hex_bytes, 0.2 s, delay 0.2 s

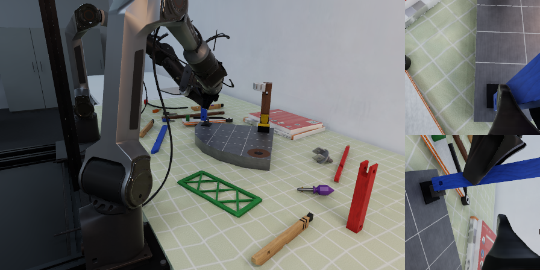R 33 160 865, 8 34 94, 29 -91 31, 30. L 1 215 943, 66 73 -18, -27 1 -96, 20. Camera 337, 0 34 94, 100 0 0

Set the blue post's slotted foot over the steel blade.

800800800800800800B3E80C7FE814800800800FFF
